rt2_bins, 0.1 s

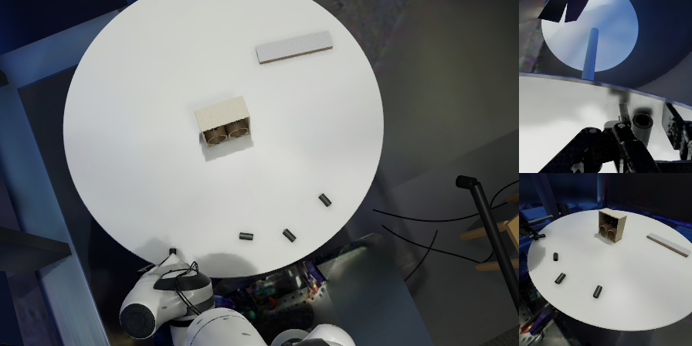R 352 203 14, 33 -13 -93, 35 93 -1, 35. Camera 203 19 1212, 23 -10 -97, -38 -92 0

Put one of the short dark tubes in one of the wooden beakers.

0 128 128 128 128 128 128 254
